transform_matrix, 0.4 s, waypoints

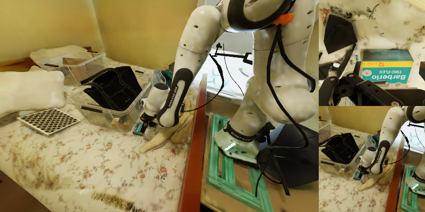R 507 122 48, 26 6 -96, -22 98 1, 88. Camera 260 490 596, 30 -72 -63, -90 -44 7
matrix: -0.942 -0.217 0.255 0.507 -0.207 0.976 0.065 0.122 -0.263 0.008 -0.965 0.048; gripper: 0.088

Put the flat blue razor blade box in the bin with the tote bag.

matrix: -0.942 -0.205 0.267 0.521 -0.196 0.979 0.058 0.123 -0.273 0.002 -0.962 0.024; gripper: 0.089
